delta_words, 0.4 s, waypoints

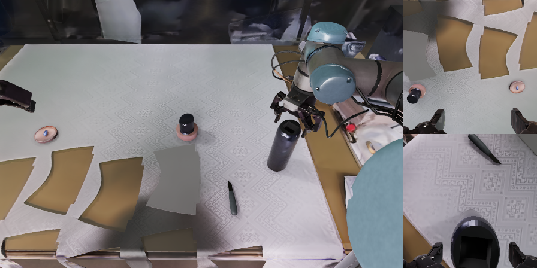R 277 566 520, -1 100 0, -74 0 68, 88. L -391 337 369, 2 88 48, -100 0 2, 88. Camera 760, 0 75 66, 100 0 0

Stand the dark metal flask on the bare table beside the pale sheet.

R down 31 near 1 cw 1
